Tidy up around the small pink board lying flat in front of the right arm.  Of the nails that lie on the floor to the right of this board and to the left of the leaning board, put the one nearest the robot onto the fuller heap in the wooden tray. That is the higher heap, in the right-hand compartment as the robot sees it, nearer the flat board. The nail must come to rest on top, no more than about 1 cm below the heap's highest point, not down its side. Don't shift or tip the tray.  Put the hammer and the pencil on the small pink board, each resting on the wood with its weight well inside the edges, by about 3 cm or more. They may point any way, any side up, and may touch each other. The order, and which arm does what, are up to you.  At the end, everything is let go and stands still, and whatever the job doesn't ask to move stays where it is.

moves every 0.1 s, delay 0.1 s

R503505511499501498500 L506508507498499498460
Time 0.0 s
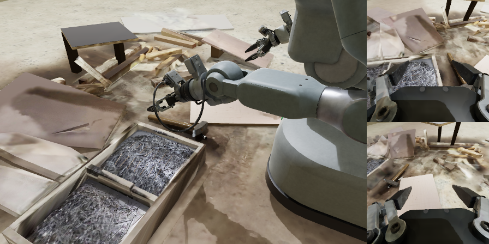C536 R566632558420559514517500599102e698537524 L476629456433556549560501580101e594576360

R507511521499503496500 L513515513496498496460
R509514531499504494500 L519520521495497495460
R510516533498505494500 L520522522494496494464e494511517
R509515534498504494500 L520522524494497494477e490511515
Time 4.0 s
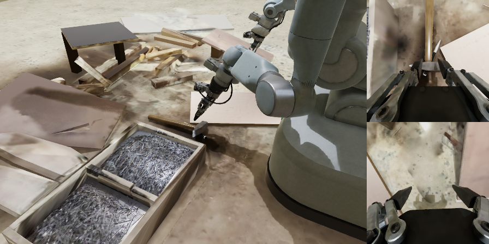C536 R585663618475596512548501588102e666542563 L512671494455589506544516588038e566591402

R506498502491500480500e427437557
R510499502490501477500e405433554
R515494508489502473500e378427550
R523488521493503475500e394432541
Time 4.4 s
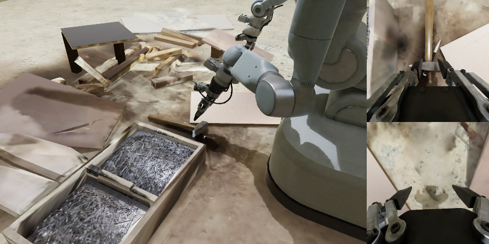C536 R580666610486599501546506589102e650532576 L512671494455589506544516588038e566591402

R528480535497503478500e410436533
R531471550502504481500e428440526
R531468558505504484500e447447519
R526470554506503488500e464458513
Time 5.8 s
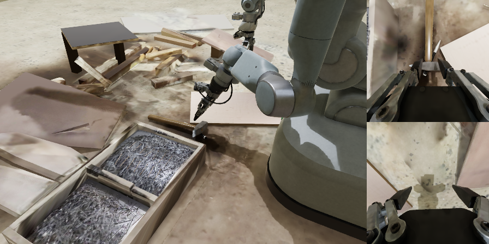C536 R586662618506600497549500587102e625515585 L512672494455589506544516588038e565591402

L487523496e472496497
L488522497e470496499
L488517501
L492517502
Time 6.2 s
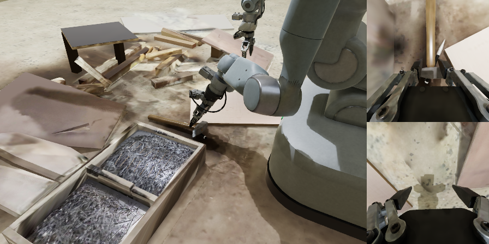C536 R586662617506600497549500587102e625515585 L507680493455589506546517587038e557590402

L497511500500501500461e487497502
L500504500500501500461e489498500
L499500500500501500472
L499499500500500500476
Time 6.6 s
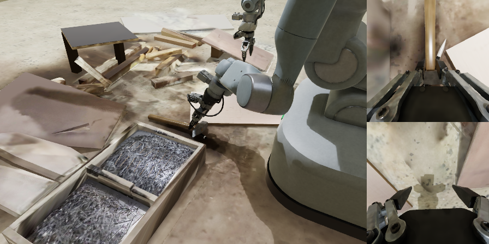C536 R586662617506600497549500587102e625515585 L506683493455589507547517587024e553589403

L499499500500500500476
L499500500500500500476
L499480500
L499459500
L498465505
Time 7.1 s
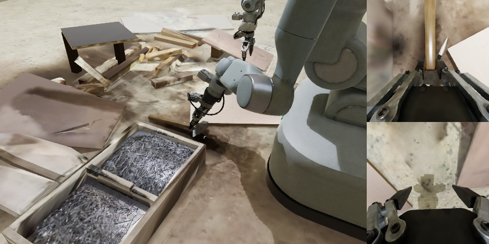C536 R586662617506600497549500587102e625515585 L506680491456590505547519586024e552589402

L499483509503500500490e491498499
L500497503e491498500
L497496502
L497496504
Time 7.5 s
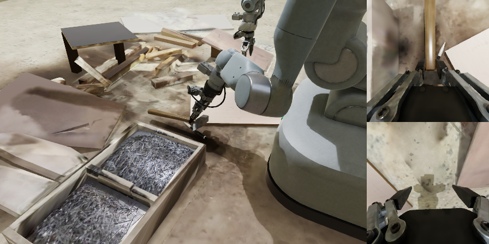C536 R586662617506600497549500587102e625515585 L506674492456590506547517587024e551589400

L498497503
L498497503
L498496503
R488500498503504502460 L508496511502502500490
R476501496505508504460 L518496518504505499490
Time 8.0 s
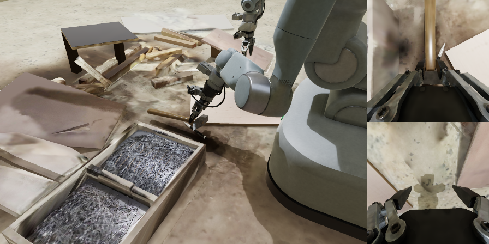C536 R585662618505600498550499587098e625516585 L506674492456590506547517587024e551589400

R467502491506510506460 L529497525505507498490e491498502
R466502491506511507476 L532497525505508498490e488497503
R465502489506510507488e492500500 L529496525504509499490
R465502490506510506500e489501500 L528496525505508499490
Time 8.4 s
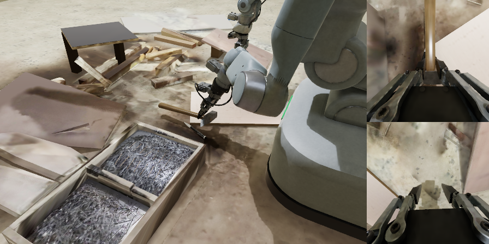C536 R573663616497600507563497578053e625517585 L517674500459590515555512583024e549588401

R466502490506510506500 L530496526505507498490
R465502491506511507500 L532496525505508498490e491498508
R467503489506511506500 L532496525505508498490e488497509
R465503489506511506500 L530496525505508498490
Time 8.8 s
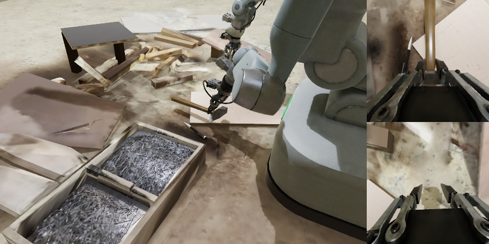C536 R559664614489598518575496566050e621518585 L528674509463590524563506577024e548588403

R465502489506510507500 L530496526505508498490
R466502490506511507500 L532497526505509498490
R467503490506511506500 L530503524504507498490e498499514
R466503490506511506500 L528508523503504499490e500499518
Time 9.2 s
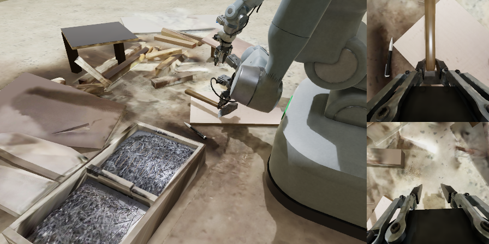C536 R545664611483594529585499553050e615523583 L540674518469589533572499570024e547588407

R466503490506511506500 L521512518502502500490
R470503493506510506500e484521492 L515513512
R481502496504506504500e492516494 L506510505
R486502497503506503500 L504506503
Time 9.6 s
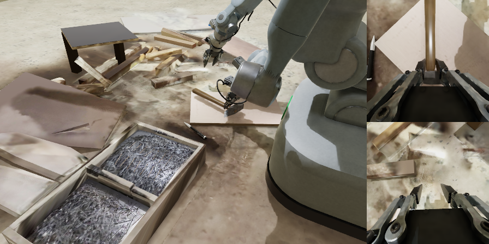C536 R531665607480590539591503541050e607530581 L547678524470588536573498568024e548588412

R487501500504507502500 L503503504
R484501496503505503500 L504501504
R488501497502504502500 L503501504
R493501500502504501500 L503500504e495498504
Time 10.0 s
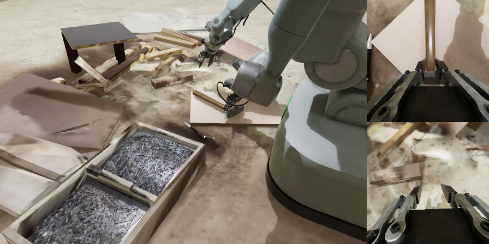C536 R525666605479587545594505535050e603534579 L547680524470589535573498568024e549588413

R493501500502504501500 L503500504e494498504
R494501500501503501500 L501500504
R495501500501503501500 L500501503
R495500500501503501500 L502501504
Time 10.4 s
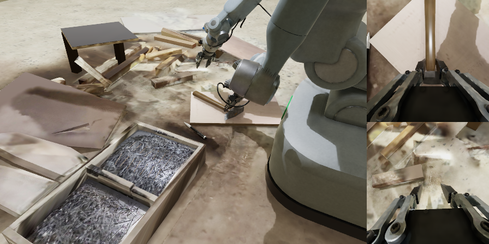C536 R522666605479585548595506531050e600536577 L547682524470588535573498568024e547588414

R494501499501503501500 L503501504
R497500500 L502499504501501499514
L502498504501501499514
R502500502 L501497504501500500513
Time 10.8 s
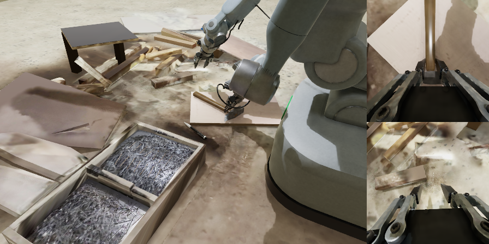C536 R520666604479585549596507529050e598537576 L547682525470588536574498568029e547587414

R502500501 L502500501500500500505
R502500502 L502501500
R502500501 L502502498
R502500501 L502502498
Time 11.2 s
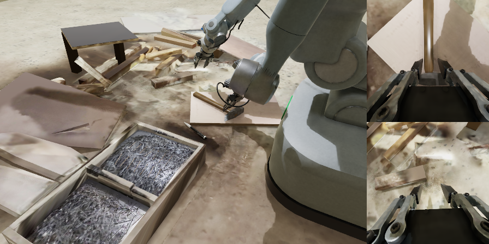C536 R520666604479585549596507528050e598537576 L547681526470588537574497567037e547587415

R502500501 L502501499
R502500501 L502501499
R502500501 L502501498
L502501498
L502502499
L502502498
L502502498
L502501499
L502501499
L502501499
L502502498
L502502498
L502501499
L502501499
L502501499
L502501499
L502501499
L502501499
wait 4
L500487498
L499474496
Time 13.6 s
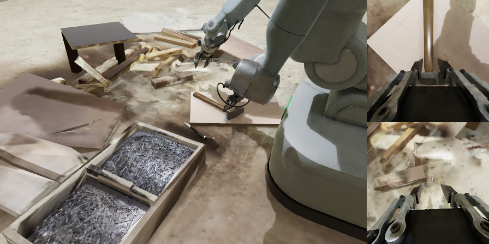C536 R520666604480585549596507528050e598537576 L548681525470588536574498567037e547587414

L488472492501500500488
L478478486502501501488
L469482480502501502491
L479487488
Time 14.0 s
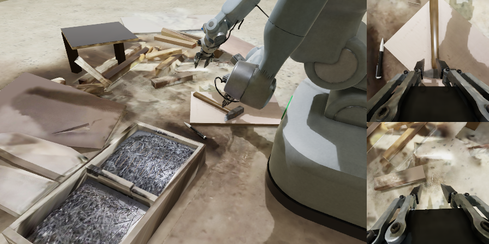C536 R520666604480585549596507528050e598537576 L543673520470588537575498567027e543586407

L481493489502501501500
L477499484
L468504476500501502500
R500503503500500500464 L469503478501501502500
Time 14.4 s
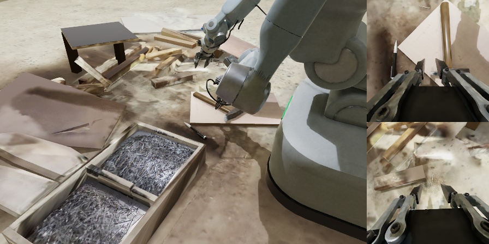C536 R520666604480585549596507528050e598537576 L534672512470587538575498566026e537584398

R499505505500501499464 L470502479502502502500
R498506504500501499473 L470503478
R495514508501503497491 L471504479501501503500
R495520514501505496500 L474504483502501503500
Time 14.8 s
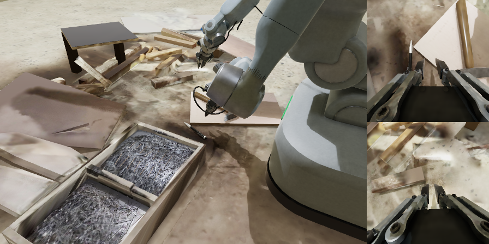C536 R520668607482585550596505526015e596539575 L523674503469586540577499564026e531580389

R495520515501505496500 L478505483
R497515516501504497500 L481504486
R499509510501503498500 L488501493
R499509505 L490503495
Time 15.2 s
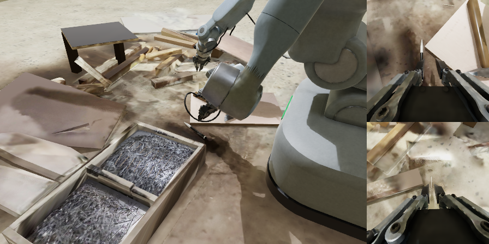C536 R518674612489585552598501520014e589544569 L516676497468585541577499563026e528577384

R499510502 L491506496
R499511502e500512493 L490507494
R499509502e501511493 L491506495
R499508501 L493505497
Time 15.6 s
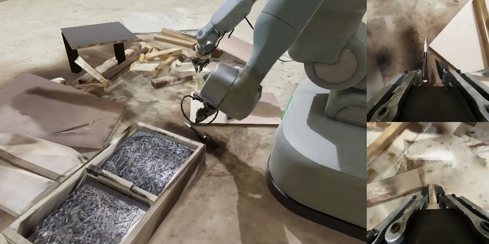C536 R518678614490585552598500519014e588548567 L514678495468585541577499563026e527576382

R498507500 L493505497
R497507500 L493505496
R498508500 L493505496
R499505500 L494502497
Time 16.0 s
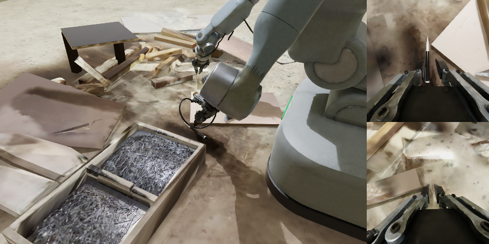C536 R518680615490585552598500519014e587550565 L512680494468585541577499563026e527576382

R499502499 L496500499
R498501498 L497499500
R498501498 L498499501
R498501498 L498499501
R498501497
R498501497
R499501498
R499501498
R499501498
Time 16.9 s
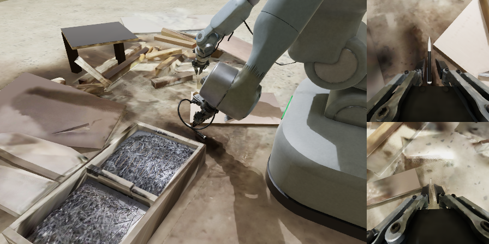C536 R518681615490585552598500519014e587551564 L511680494467585541577499563026e527575382

R499501498
hold
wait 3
R499502501 L499503500500501500500
R499505502 L499506501
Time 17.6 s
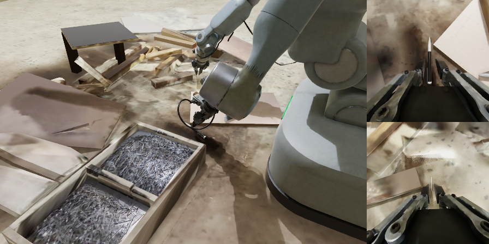C536 R518681614490585552598500519014e586551564 L511680494467585541577499563026e527575382

R500504502 L498505500
R501504503 L500504501
R501504504 L500505502
R501503503 L500504502
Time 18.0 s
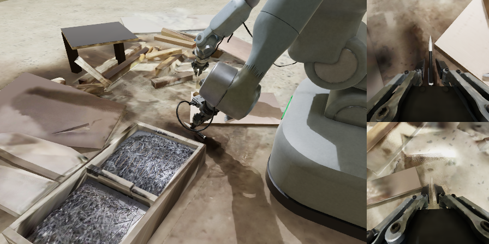C536 R517683615490585552598500520014e585552562 L510682494467585541578499563026e527576383

R501504503 L500505502
R500505503 L499506502
R500504502 L500504501
R501504503 L500504501
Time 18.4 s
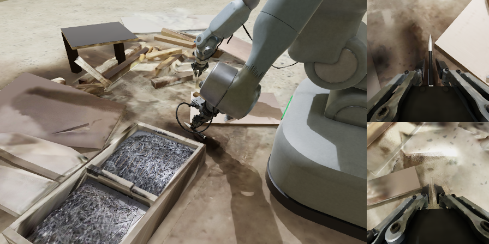C536 R517685616490585552598500520014e584554560 L510684494467585541578499563026e527576384

R500505503 L500506502
R500504501 L501505501
R501502501 L501502500
R501501502 L501501501
